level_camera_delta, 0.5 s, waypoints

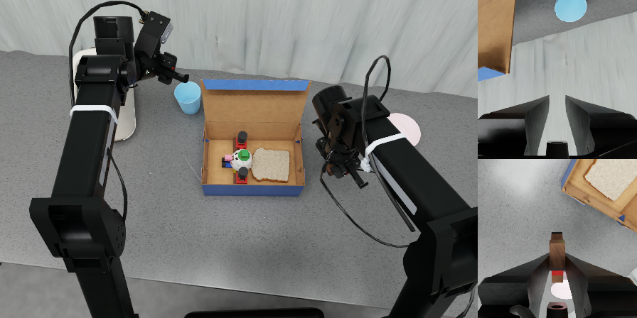R 224 756 317, 15 99 8, -46 -1 89, 17. L -146 642 512, 35 67 65, -88 1 47, 19. Camera 956, 1 92 40, 100 -1 0

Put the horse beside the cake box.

R386507532501446500483 L500500500500500500501
